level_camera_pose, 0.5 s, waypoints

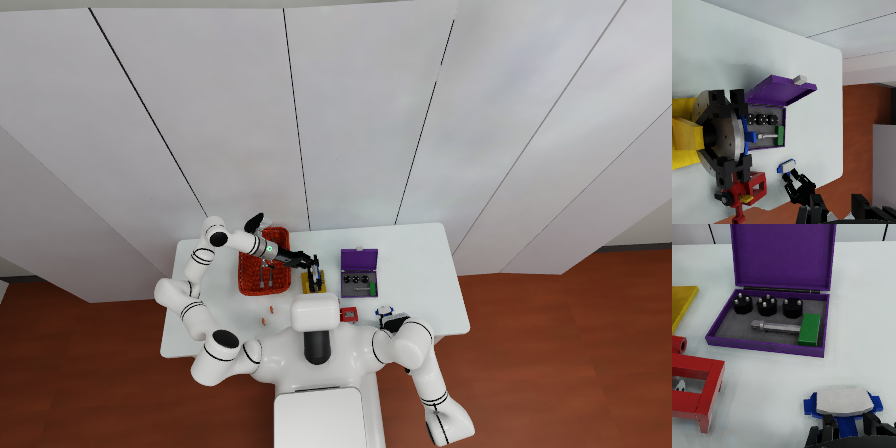R 202 1405 389, -16 73 67, 97 0 23, 29. L -96 1082 475, 70 71 3, 71 -70 4, 30. Camera 1420, 0 87 50, 100 0 0
R550851347484573567597500523029 L476770369570571503571430504030

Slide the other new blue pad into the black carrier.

R550851348484573567597500523000
